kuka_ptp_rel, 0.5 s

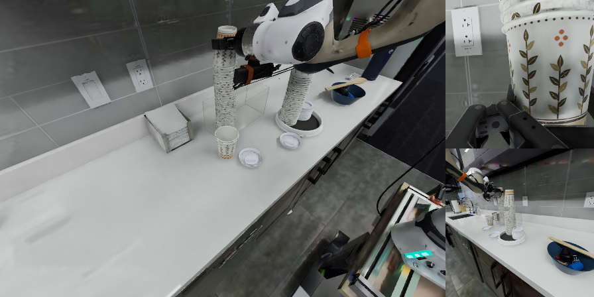R joints 6 15 9 -98 -109 155 118, 791 168 374, 95 -16 -26, 18 98 6, 72. Camera 271 601 579, 52 -43 -74, -63 -77 0

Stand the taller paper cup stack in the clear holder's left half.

PTP_REL {A1 0.11, A2 -0.06, A3 -0.14, A4 -0.05, A5 0.16, A6 0.03, A7 -0.07}
GRIP(73.8)
